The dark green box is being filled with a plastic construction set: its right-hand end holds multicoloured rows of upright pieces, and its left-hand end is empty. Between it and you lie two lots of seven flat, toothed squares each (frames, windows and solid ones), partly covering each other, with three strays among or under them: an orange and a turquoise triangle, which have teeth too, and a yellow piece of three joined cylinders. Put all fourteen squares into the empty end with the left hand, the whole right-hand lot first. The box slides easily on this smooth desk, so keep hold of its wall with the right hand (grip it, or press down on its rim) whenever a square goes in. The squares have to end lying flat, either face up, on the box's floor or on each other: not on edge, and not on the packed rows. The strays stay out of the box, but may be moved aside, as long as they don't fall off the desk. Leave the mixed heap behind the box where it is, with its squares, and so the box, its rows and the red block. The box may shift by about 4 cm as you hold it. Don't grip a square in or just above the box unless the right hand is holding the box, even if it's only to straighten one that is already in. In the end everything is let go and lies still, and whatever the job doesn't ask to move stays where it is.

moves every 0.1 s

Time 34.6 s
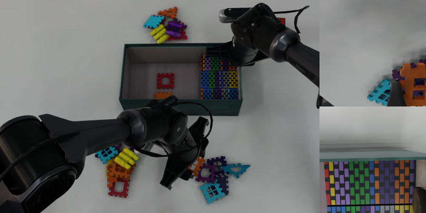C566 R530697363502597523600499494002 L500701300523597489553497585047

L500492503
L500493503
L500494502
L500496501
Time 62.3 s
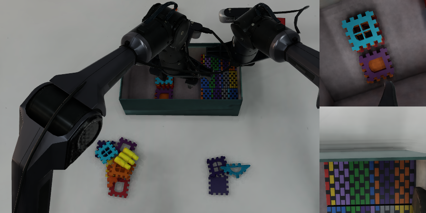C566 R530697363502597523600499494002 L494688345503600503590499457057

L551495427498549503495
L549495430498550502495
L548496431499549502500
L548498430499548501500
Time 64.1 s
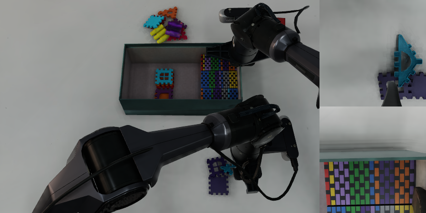C566 R530697363502597523600499494002 L525696300497600497506497400053

hold
hold
hold
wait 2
L500512500498499502500
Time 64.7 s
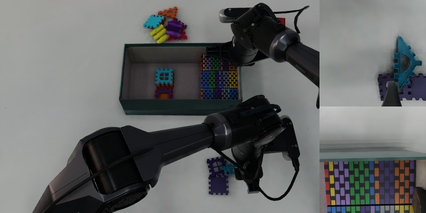C566 R530697363502597523600499494002 L525697300497600497506498400053

L500523500496499505500
L500534499495499507500
L498539499495499507500
L496531498496499506500
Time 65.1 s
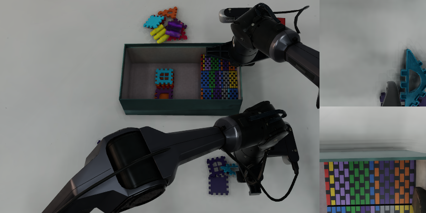C566 R530697363502597523600499494002 L526706300492600495506495400053

L496522498497499504500
L498512499
L499507500
L499505501
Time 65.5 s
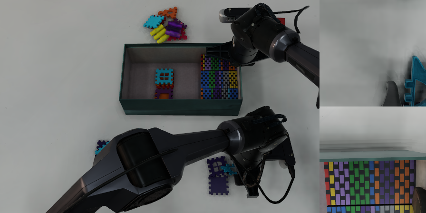C566 R530697363502597523600499494002 L525712299488599493507494400053

L500504501
L500503501
L499502501
L499501501499499499472
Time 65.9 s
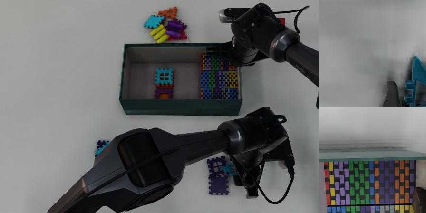C566 R530697363502597523600499494002 L525713299488599493507494400047

L499501501499499499472
L499501501499499499484
L499501500499499500494
L498501499499500500494
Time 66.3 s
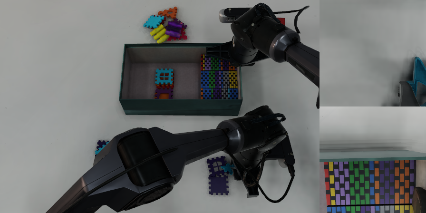C566 R530697363502597523600499494002 L525713300489599492508493401031

L498501499499500500494
L498490499500500500504
L498480499500500499500
L498476499501500498500
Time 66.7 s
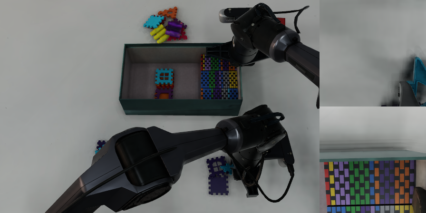C566 R530697363502597523600499494002 L525711300490599492508493401031

L500473500502500497500
L500480500
L500488500
L499493499
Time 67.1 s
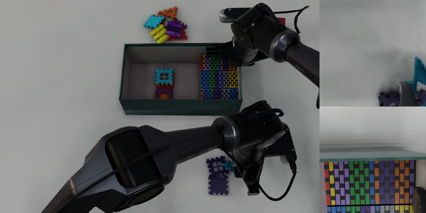C566 R530697363502597523600499494002 L525707300492599493508494400031

L499494499
L499494499
L500493499
L500494499
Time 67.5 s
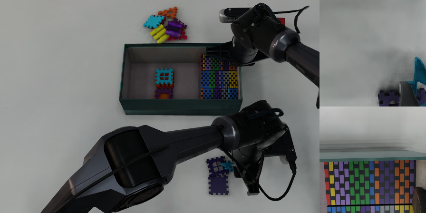C566 R530697363502597523600499494002 L525706300492599493508494400031

L500496499
L500498500
hold
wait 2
L508499489502504498500
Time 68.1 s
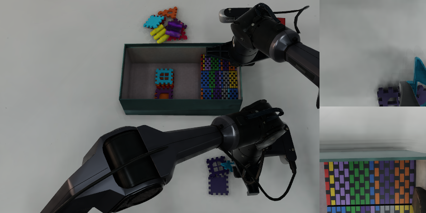C566 R530697363502597523600499494002 L525705299492599493508494400031

L514499478503507496500
L522501465505511492500
L527504458506514490500
L523514467506511491500
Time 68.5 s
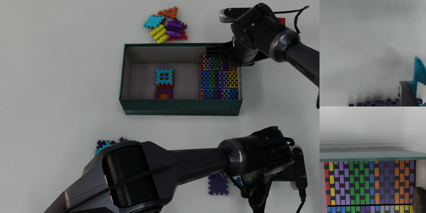C566 R530697363502597523600499494002 L530705287497600498495498400031

L517524478504506494500
L509525493502502497500
L504525500
L500521502
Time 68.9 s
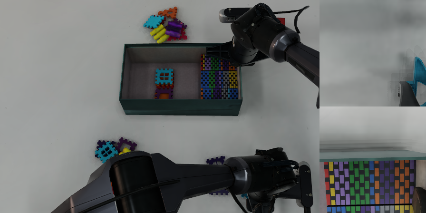C566 R530697363502597523600499494002 L534710283501600500491500400031

L499517502
L499512502500499500518
L499510502500499500518
L499509502500499500512
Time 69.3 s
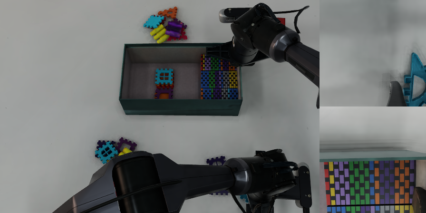C566 R530697363502597523600499494002 L534711283502600500491500400046

L499509502
L498509502
L498508502
L499505502
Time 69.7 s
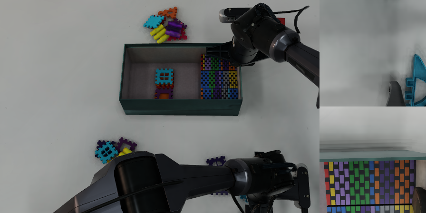C566 R530697363502597523600499494002 L533713283502600500491500400048

L499502502
L500501501
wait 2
L500487500
L499473500
L490460508499497501500
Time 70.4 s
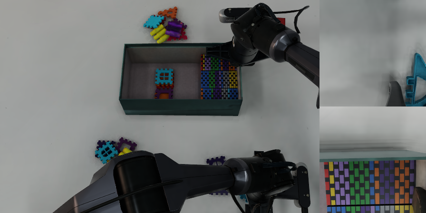C566 R530697363502597523600499494002 L533711284501600500492500400048

L483449516497493500500
L468450530494485501512
L455457540491479501512
L453475538491482502509
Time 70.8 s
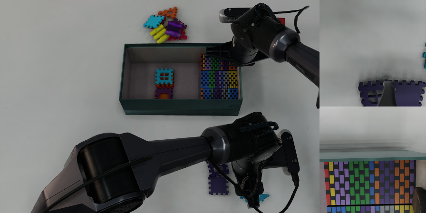C566 R530697363502597523600499494002 L524698296501600496509495401059

L458489532493487502500
L472499518496494501500
L483502508
L493499502
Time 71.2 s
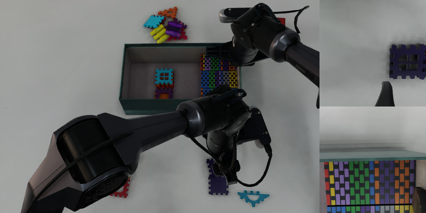C566 R530697363502597523600499494002 L513699303498600491519491402061

L500495499
L503492498
L503492498
L503492498
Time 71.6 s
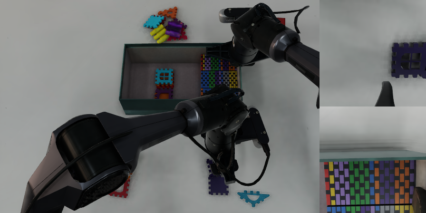C566 R530697363502597523600499494002 L513700303498600491519491402061

L503492498
L503494498
L501496498
L500498498
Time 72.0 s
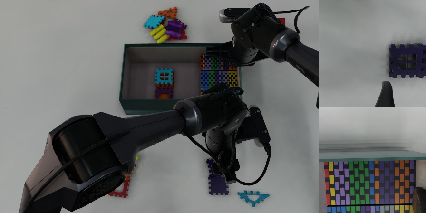C566 R530697363502597523600499494002 L513698303500600491518491402061

hold
hold
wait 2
L500511499
L501521499
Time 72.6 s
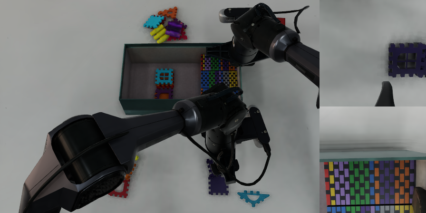C566 R530697363502597523600499494002 L513698303500600491518491402061

L501532499
L501540498
L500536498
L501528498
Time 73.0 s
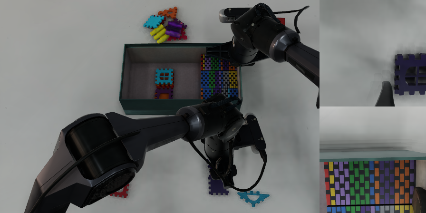C566 R530697363502597523600499494002 L513708303500600491518491402061

L501519498
L501514498
L500512498
L500511498
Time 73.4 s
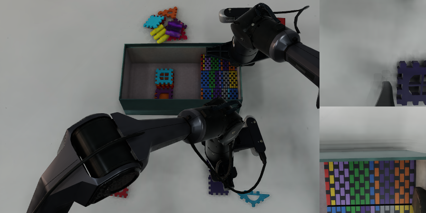C566 R530697363502597523600499494002 L513710302501600491518491402061

L499510499
L500508499
L499507499
L499507499
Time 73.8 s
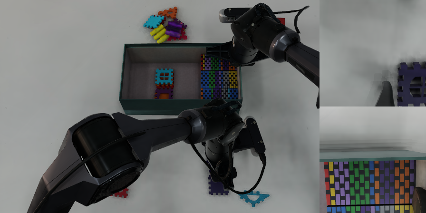C566 R530697363502597523600499494002 L514711302501600491518491402061

L499507499
L499506499
L500503499
hold
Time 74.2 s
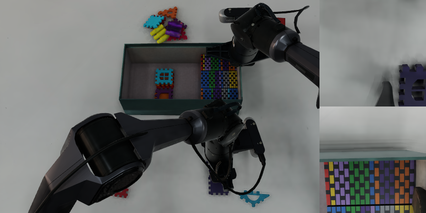C566 R530697363502597523600499494002 L513713302500600491518491402061

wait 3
L500499500
L500499499500500500473
L500499499500500500473
L500499499500500500484
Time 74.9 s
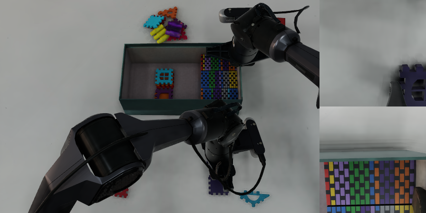C566 R530697363502597523600499494002 L513713302500600490518491402047

L500499500500500500489
L500499500500500500489
L500499500500500500489
L500490501
L499481501
L497473503500492500490
L496466506501485500490
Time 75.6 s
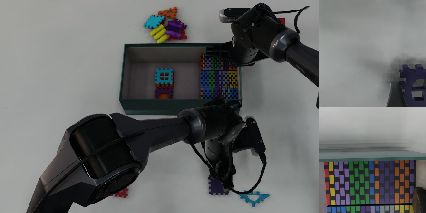C566 R530697363502597523600499494002 L513709302501600491520491403047

L494468508501478501490
L492473510501474502490
L491480510501478502490
L492485509501483501490
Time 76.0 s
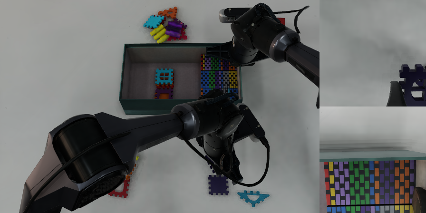C566 R530697363502597523600499494002 L512702303502600491543491410047

L494490508501491501490
L494493506501495501490
L495495505
L496495505
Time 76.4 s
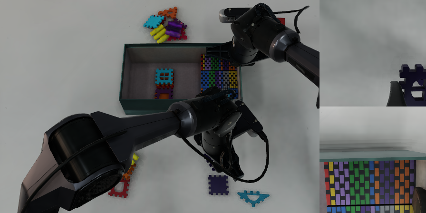C566 R530697363502597523600499494002 L512701304502600491548491413047

L496495505
L496495505
L497496504
L498497502
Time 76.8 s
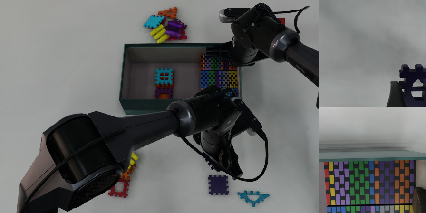C566 R530697363502597523600499494002 L511700304502600492548492413047

L499498501
hold
hold
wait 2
L493492509500494500490
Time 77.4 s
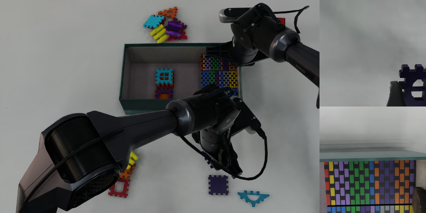C566 R530697363502597523600499494002 L511699305502600492549493413047

L486484519501488501490
L473471538501476502490
L463462554502467502490
L457466566503458502490
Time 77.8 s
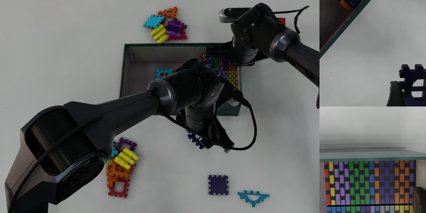C566 R530697363502597523600499494002 L502691317501600494571495430047

L454475571503454502490
L455487570503454501490
L456495568504456501490
L465506554503464501490
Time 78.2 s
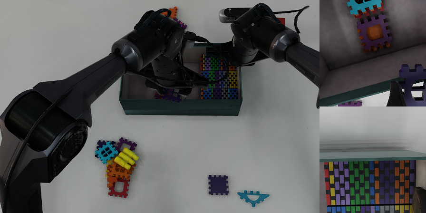C566 R530697363502597523600499494002 L487685341502600500596498474047

L474514540501471502490
L487533522499484502490
L494550511498492501490
L499558504
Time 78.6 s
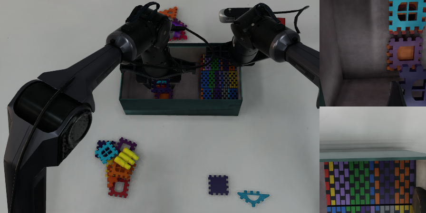C566 R530697363502597523600499494002 L482694347499600499600501493047

L501559501
L502546501
L503533502
L503520503
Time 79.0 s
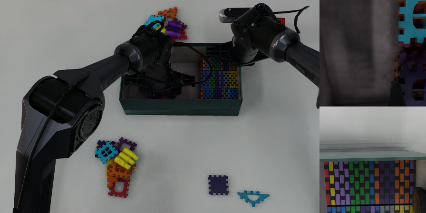C566 R530697363502597523600499494002 L481707347499600498600501493047

L502514502
L501510501500500500514
L501509500500500500511
L501508500500500500507
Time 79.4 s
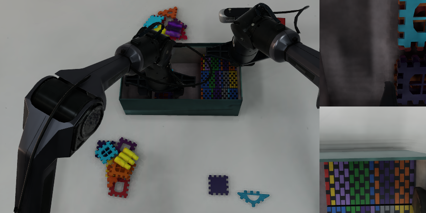C566 R530697363502597523600499494002 L482708347499600499600501493057

L501507500
L501507500
L501508500
L501506500
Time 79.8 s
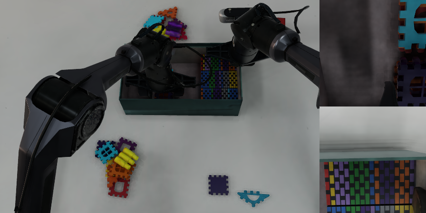C566 R530697363502597523600499494002 L482709347499600499600500493057

L501504500
hold
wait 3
L500488500
L500475500
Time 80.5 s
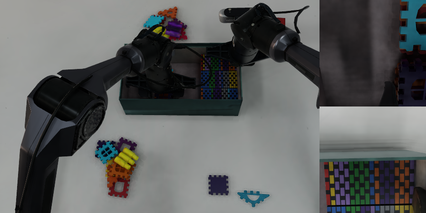C566 R530697363502597523600499494002 L482709347499600498600501493057

L500454499
L501434500
L507435491
L512445481
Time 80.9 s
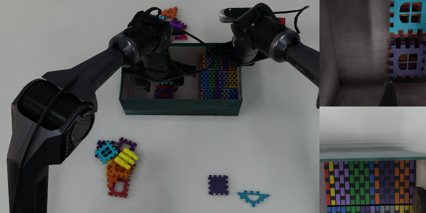C566 R530697363502597523600499494002 L483693346500600499600500494057

L524467459
L533482442
L539493429499499500505
L542498426499499499505
